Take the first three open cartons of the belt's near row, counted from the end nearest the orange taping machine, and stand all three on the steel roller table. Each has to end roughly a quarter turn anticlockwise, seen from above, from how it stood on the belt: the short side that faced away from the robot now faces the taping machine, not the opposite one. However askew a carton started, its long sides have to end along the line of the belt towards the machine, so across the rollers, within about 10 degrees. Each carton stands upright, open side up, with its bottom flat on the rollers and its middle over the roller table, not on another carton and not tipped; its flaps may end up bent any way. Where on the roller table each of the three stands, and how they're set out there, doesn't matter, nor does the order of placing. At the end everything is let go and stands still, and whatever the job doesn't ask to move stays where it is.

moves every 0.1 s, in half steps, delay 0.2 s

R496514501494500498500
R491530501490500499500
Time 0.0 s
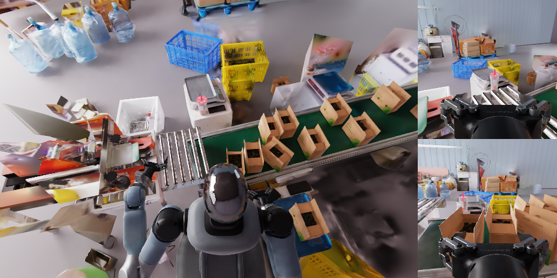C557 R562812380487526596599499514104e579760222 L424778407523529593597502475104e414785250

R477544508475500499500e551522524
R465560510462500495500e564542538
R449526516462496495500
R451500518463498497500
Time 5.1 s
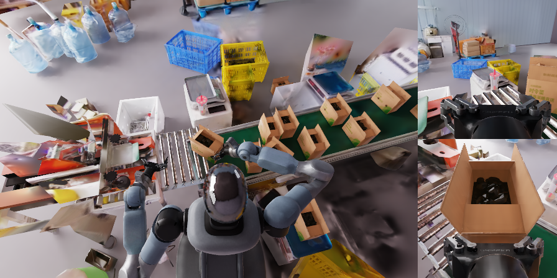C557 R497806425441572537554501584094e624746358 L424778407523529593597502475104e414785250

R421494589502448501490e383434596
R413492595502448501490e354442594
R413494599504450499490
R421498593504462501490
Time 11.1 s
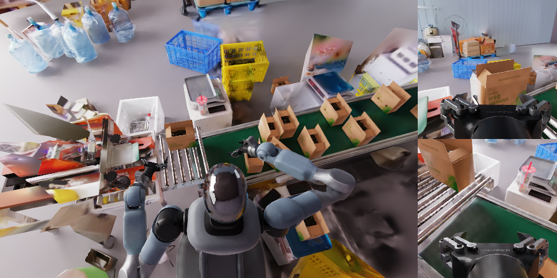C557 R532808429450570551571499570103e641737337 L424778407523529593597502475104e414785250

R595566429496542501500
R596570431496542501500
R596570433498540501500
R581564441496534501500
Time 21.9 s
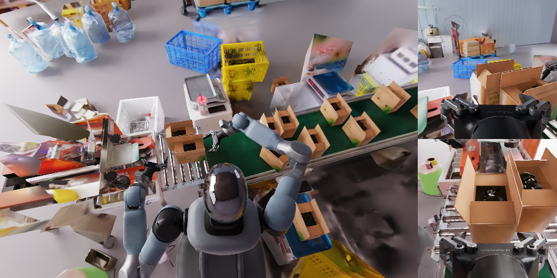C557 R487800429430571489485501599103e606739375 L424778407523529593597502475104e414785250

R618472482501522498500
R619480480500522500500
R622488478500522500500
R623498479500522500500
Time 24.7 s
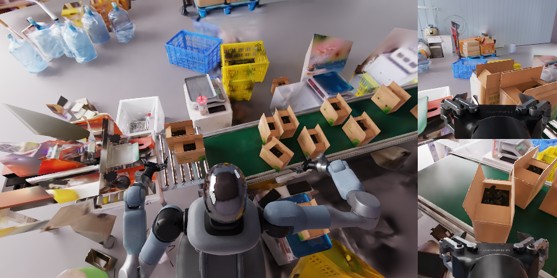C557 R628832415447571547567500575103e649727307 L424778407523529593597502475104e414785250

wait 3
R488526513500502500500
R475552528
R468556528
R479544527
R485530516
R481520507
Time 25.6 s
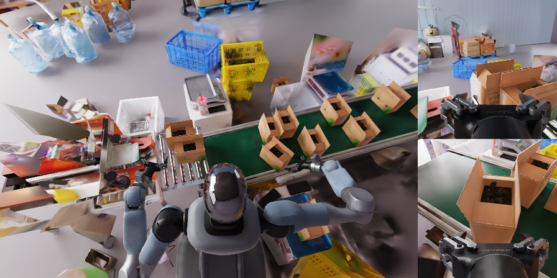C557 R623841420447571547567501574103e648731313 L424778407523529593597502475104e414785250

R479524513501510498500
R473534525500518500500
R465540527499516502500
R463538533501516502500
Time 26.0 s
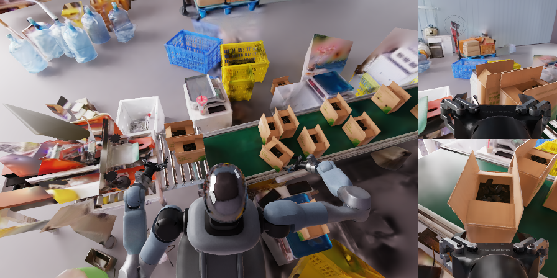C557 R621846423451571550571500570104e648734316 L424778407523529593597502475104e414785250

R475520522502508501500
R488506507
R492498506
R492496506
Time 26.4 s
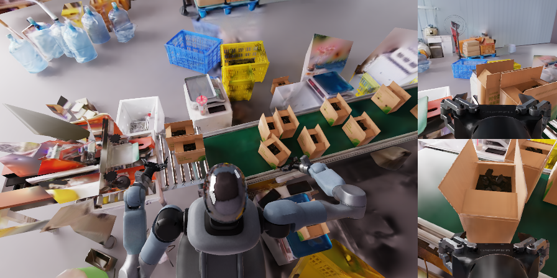C557 R617853427455571554577500564104e647737319 L424778407523529593597502475104e414785250

R493496504
R493496504
R493496504
R494496505
R497496503
R499496504
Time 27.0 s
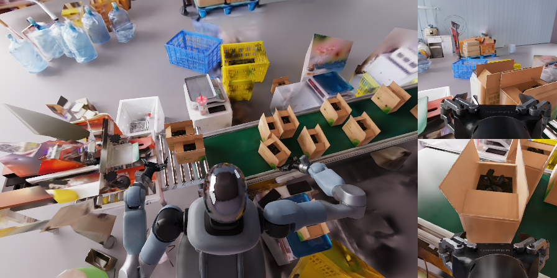C557 R616853427455571554577500564104e647737319 L424778407523529593597502475104e414785250

R501498502
R503498503
R503498503
R503498503
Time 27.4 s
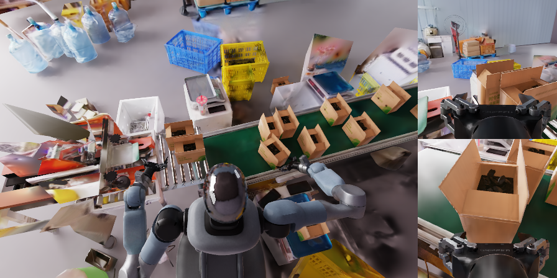C557 R616853427455571554577500564104e647737319 L424778407523529593597502475104e414785250

R503498503
R503498503
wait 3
R506488494
R513478485
R524462470
R527460452
R528462450
R522466454
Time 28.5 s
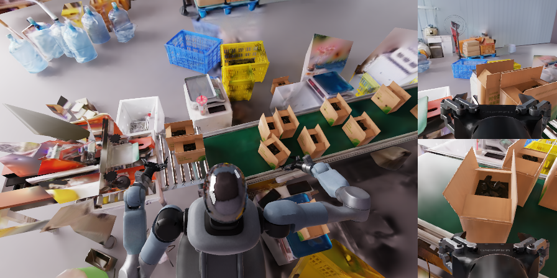C557 R620846425455570556577499563104e648733314 L424778407523529593597502475104e414785250

R514478462
R511488470
R500500479
R498506485
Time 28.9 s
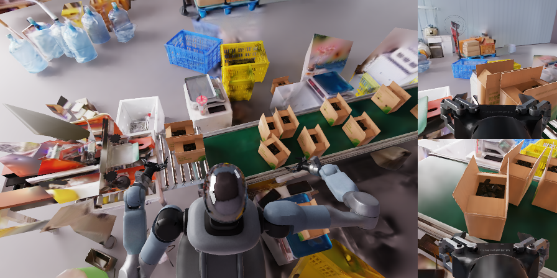C557 R625838419455570556577499563104e649727307 L424778407523529593597502475104e414785250

R496510486
R498510487
R498510487
R500510487
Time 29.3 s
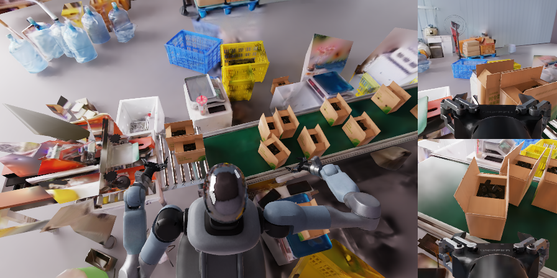C557 R625837419455570556577499564104e649727306 L424778407523529593597502475104e414785250

R499508489
R500506494
hold
hold
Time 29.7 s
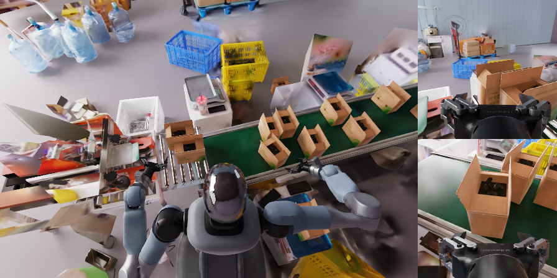C557 R625838417455570555577499564104e649727306 L424778407523529593597502475104e414785250

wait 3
R479490513
R459478523500502500500
R457488531
R473512527
R484530524
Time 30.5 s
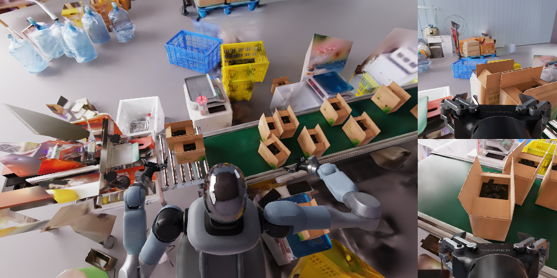C557 R621837419456571554577500563104e649727307 L424778407523529593597502475104e414785250

R490538526
R478528516
R470520503
R469524512499508502500
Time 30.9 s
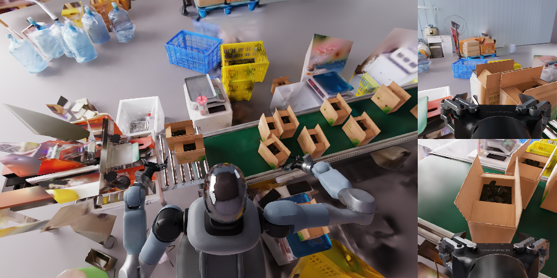C557 R616843424455571555577500563104e648731312 L424778407523529593597502475104e414785250

R470534524499516502500
R470540529499518502500
R472542529498516501500
R481526515498508501500
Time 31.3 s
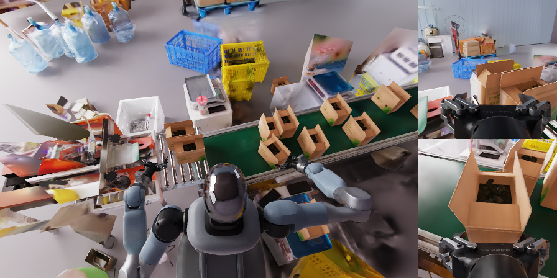C557 R613848429461570559583499556104e648734315 L424778407523529593597502475104e414785250

R489508503
R497502497
R497502497
R497502497
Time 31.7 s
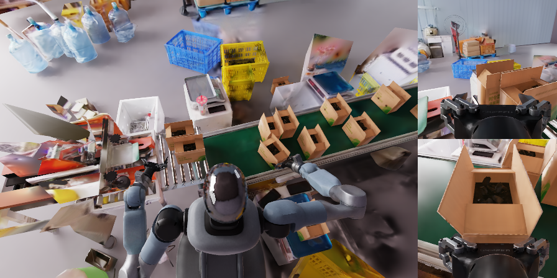C557 R610852432464571561586500552104e647737319 L424778407523529593597502475104e414785250

R497502497
R497502497
R496502499
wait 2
R496500499500500500476
R496500499500500500476
R494500498500498500482
R494500498500498500484
R489488495500496500484
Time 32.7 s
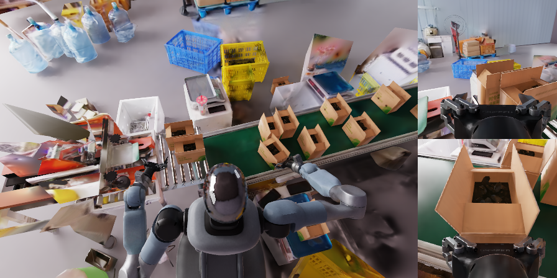C557 R610852432464571561586500551097e647737318 L424778407523529593597502475104e414785250

R481476492500492500484
R460450486502476501490
R446426486504462501490
R435410493506454502490
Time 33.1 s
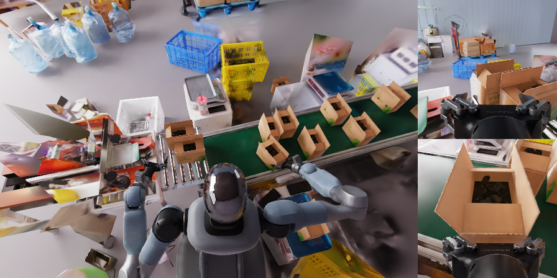C557 R607851428460572556582501557096e647736317 L424778407523529593597502475104e414785250

R428406497508448502490
R420408496508448502490
R417410498508448502490
R409412497508450502490
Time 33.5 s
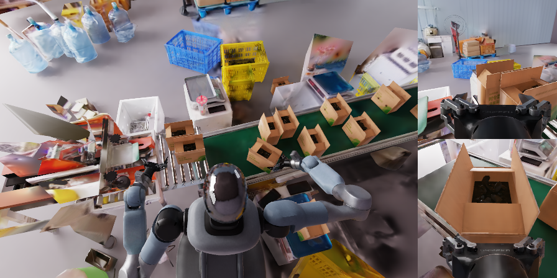C557 R592838420442572537557503582096e648733317 L424778407523529593597502475104e414785250

R404414500508452502490
R399416496506454502490
R395420495506456502490e484522547
R389422493508460502490e481526549
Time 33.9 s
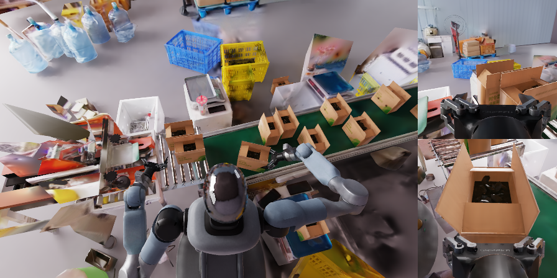C557 R573825414432572513522503597096e646734324 L424778407523529593597502475104e414785250

R384426490507464504490
R381434485505470504490
R381434487505474504490
R378440482505482504490
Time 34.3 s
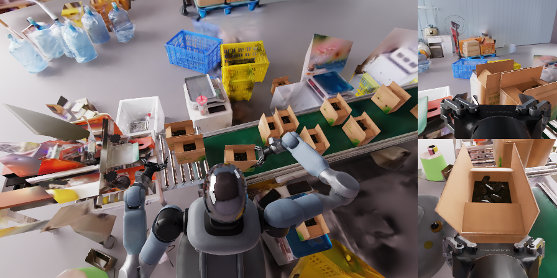C557 R550813409430572494494503600096e641738335 L424778407523529593597502475104e414785250

R377444477506490502490
R375452472503496503490
R369458469505498504490e466528542
R368478479e455540551
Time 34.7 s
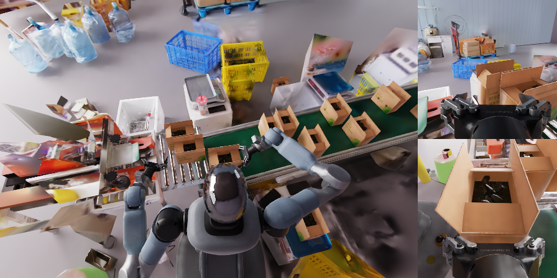C557 R526805403432572486483503599096e636740345 L424778407523529593597502475104e414785250

R366490486
R388504504
R409510516
R444512525
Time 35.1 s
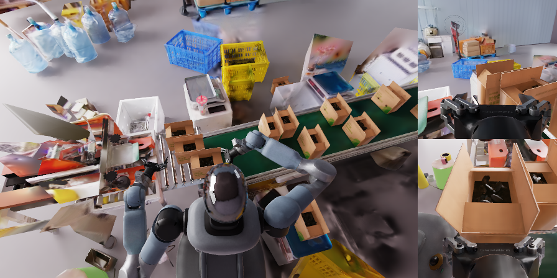C557 R499804398431572486482501598096e626747356 L424778407523529593597502475104e414785250

R467506526
R487498521
R495494515e498488508
R498490514e501486504
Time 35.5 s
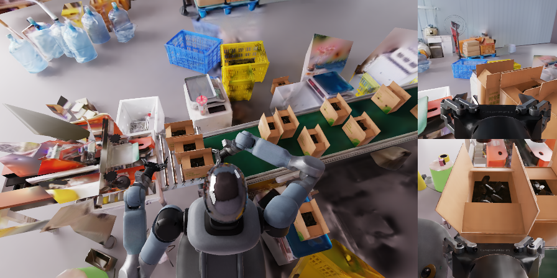C557 R489807400431571486481501598096e619751363 L424778407523529593597502475104e414785250

R499488516
R499486516
R498486514
R498488512
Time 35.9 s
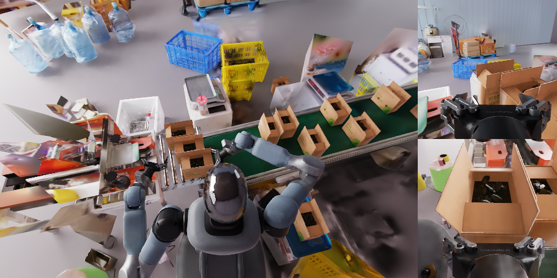C557 R488808400431572486482501598096e618750363 L424778407523529593597502475104e414785250

R500492508
R501496504
R499496502
hold
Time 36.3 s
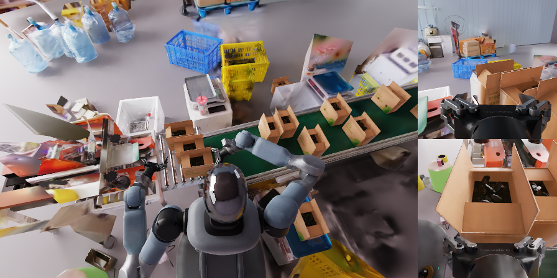C557 R488807401431571487482500598096e618749363 L424778407523529593597502475104e414785250

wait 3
R500512500
R500522500
R502528499
R501528496499500498490
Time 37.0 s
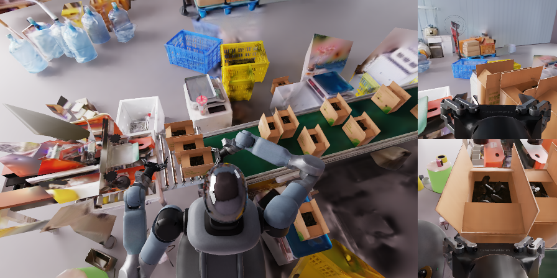C557 R488807402430571488482499598096e618749363 L424778407523529593597502475104e414785250

R499522498e496488507
R499518498e497484510
R502510499
R502506499
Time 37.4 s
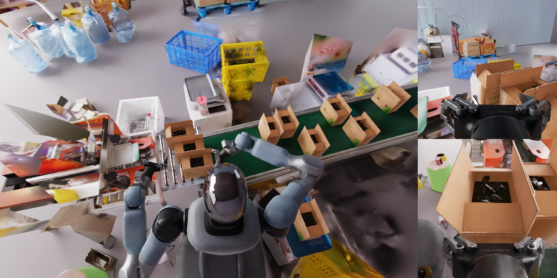C557 R488811401431571488483500598096e618749364 L424778407523529593597502475104e414785250

R501504498
R501504498
R501504498
hold
R502502501498500499514
R502502501498500499509
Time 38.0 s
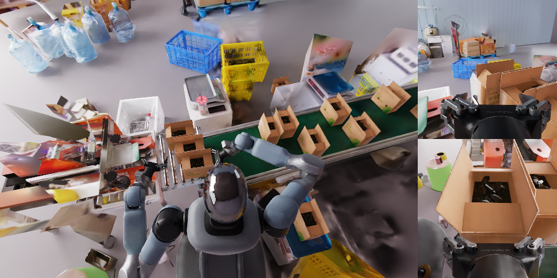C557 R488811401431571488482500598096e618748364 L424778407523529593597502475104e414785250

R502502501501500498507
R502504499
R511494499e508478500
R520484502e513470498
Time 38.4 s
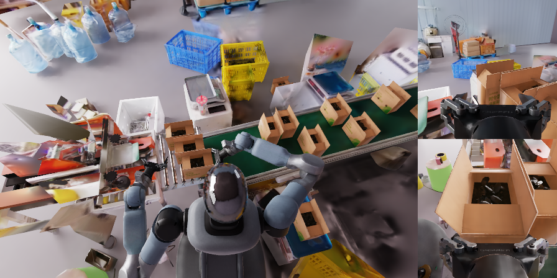C557 R488811402431571488482500598103e618748364 L424778407523529593597502475104e414785250

R543462509
R556448507
R563434513
R565430513
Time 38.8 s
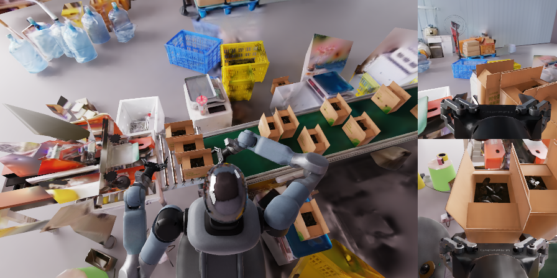C557 R494806402431572487482501598103e622742362 L424778407523529593597502475104e414785250

R553442512
R539458510
R518480503
R506494502
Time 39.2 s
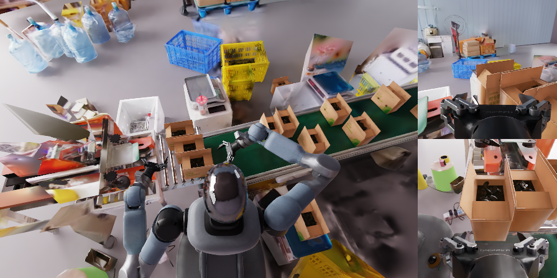C557 R506794405431572488482500598103e628736357 L424778407523529593597502475104e414785250

hold
hold
hold
hold
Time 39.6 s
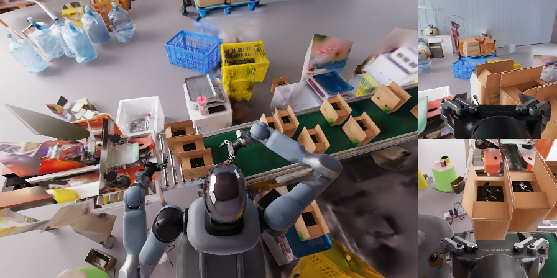C557 R507792405431572488482500598103e629735356 L424778407523529593597502475104e414785250

hold
hold
hold
hold
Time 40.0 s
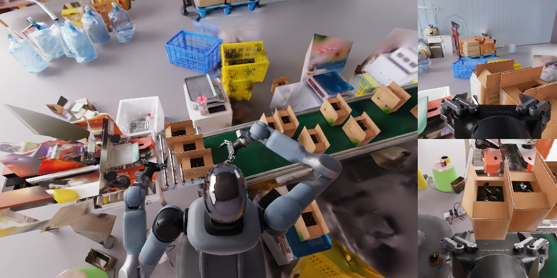C557 R507792405431572488482500598103e629735356 L424778407523529593597502475104e414785250

hold
hold
hold
hold
